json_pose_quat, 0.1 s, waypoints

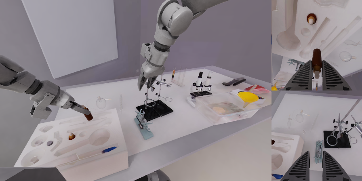R 279 -21 362, 40 19 -90, 45 -89 1, 44. L 215 290 253, 45 -39 -81, 66 76 0, 32. Base. Camera -236 23 636, 87 0 -50, 0 -100 0
{"right": {"position": [0.279, -0.021, 0.362], "rotation": [0.050, -0.948, -0.224, -0.221], "gripper": 0.044}, "left": {"position": [0.215, 0.290, 0.253], "rotation": [0.290, 0.333, 0.891, -0.108], "gripper": 0.032}, "base": [0.000, 0.000, 0.000]}

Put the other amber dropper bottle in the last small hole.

{"right": {"position": [0.280, -0.021, 0.361], "rotation": [0.055, -0.948, -0.226, -0.219], "gripper": 0.045}, "left": {"position": [0.186, 0.296, 0.255], "rotation": [0.285, 0.341, 0.889, -0.112], "gripper": 0.025}, "base": [-0.001, 0.000, 0.001]}
